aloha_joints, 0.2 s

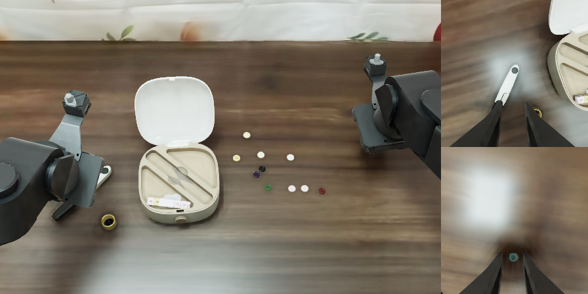R joints -55 29 67 -56 -66 -13 66, 573 -259 14, 17 4 -98, 19 -98 -1, 24. L joints 60 -41 -88 101 77 46 -47, 479 179 74, 41 -11 -90, -26 -96 0, 27. Camera 103 -14 770, 52 0 -85, 0 -100 0
[1.049, -0.718, -1.529, 1.762, 1.345, 0.802, -0.820, 0.27, -0.957, 0.513, 1.176, -0.984, -1.155, -0.224, 1.149, 0.24]

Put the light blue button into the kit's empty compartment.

[1.049, -0.718, -1.529, 1.762, 1.345, 0.802, -0.820, 0.28, -0.948, 0.515, 1.178, -0.989, -1.152, -0.226, 1.141, 0.25]
